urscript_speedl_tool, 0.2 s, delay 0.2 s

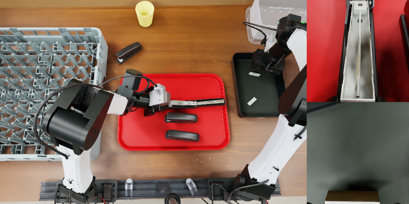R 411 747 370, -1 100 2, 96 1 -28, 55. L 57 770 237, 89 46 0, 1 -1 -100, 29. Camera 785, 0 95 31, 100 0 0

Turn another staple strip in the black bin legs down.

speedl(in_tool([0.001, -0.001, 0.003, 0.00, 0.00, 0.00]), a=5) # right
rq_move(104) # right
speedl(in_tool([0.000, 0.000, 0.000, 0.00, 0.00, 0.00]), a=5) # left
rq_move(255) # left
